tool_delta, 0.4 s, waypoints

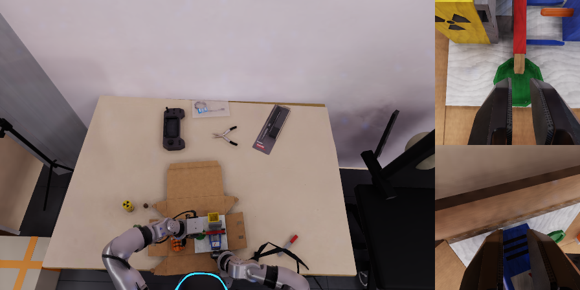R 16 1071 135, -34 86 38, -94 -34 -8, 18. L -56 1057 207, 59 81 5, 9 0 -100, 15. Camera 1098, 1 87 48, 100 -2 0

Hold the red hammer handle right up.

R500500502500500500499 L500502524499500500501
